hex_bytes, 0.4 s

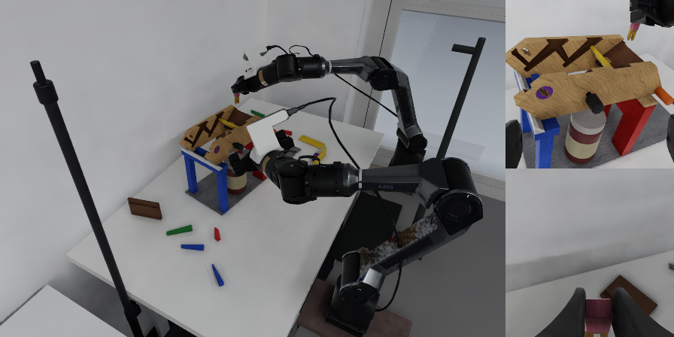R -45 508 1026, -64 54 56, 69 7 72, 15. L -3 481 676, -36 29 89, 88 -21 43, 88. Camera 775, 0 63 78, 100 0 0

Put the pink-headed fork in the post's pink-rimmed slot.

7D77687B584A82E783FFF800800800800800800011
